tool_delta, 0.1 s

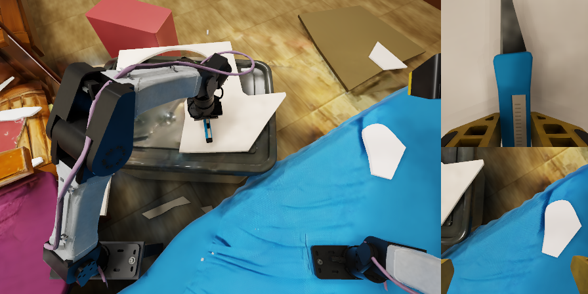R 365 245 220, -2 88 47, 100 2 1, 94. L -50 563 374, -3 97 25, 99 -1 13, 21. Camera 1059, 0 91 41, 100 0 0

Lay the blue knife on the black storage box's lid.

L504500482498503499479
